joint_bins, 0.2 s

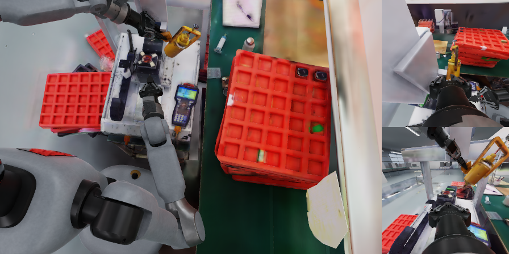R joints -75 63 6 118 24 -31 9, 508 -83 164, 86 35 -37, 38 -93 -1, 0. L joints -39 -73 95 -67 -95 22 30, 625 -129 292, 20 -67 -71, -96 -29 1, 18. Camera 68 -357 1116, 27 5 -96, 24 -97 1

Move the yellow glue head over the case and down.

128 128 128 128 128 128 128 0 125 129 132 127 128 126 131 0
